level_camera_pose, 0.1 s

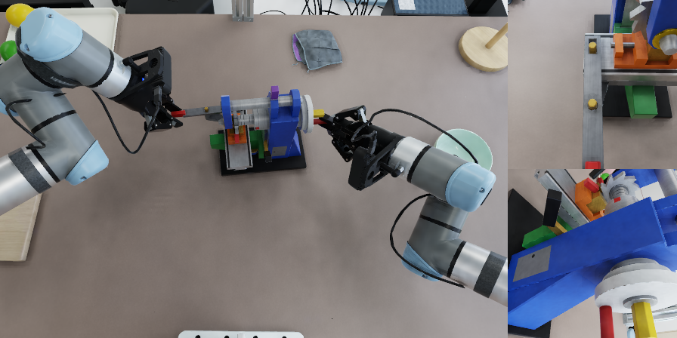R 167 636 345, -65 41 65, -5 -87 50, 13. L -166 653 363, 43 90 6, 11 1 -99, 32. Camera 774, 1 94 34, 100 -1 0
R542659336435541565495413550013 L459663341543590506511501401032

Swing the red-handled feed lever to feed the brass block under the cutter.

R542659335435541565495413550000
